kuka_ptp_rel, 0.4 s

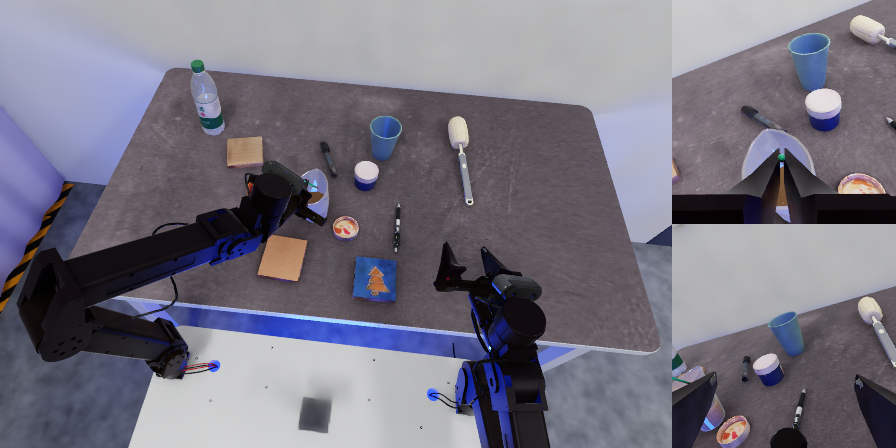R joints 8 5 14 -13 -8 23, 224 -251 211, 96 27 -8, 22 -89 -40, 91. L joints -43 77 51 0 -21 2, 342 74 210, 86 -31 -41, -40 -90 -18, 3. Camera -159 -29 879, 52 3 -85, 11 -99 3

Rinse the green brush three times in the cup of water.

L: PTP_REL {A1 0.03, A2 2.57, A3 -7.01, A4 9.71, A5 0.02, A6 0.01}
L: GRIP(0.0)
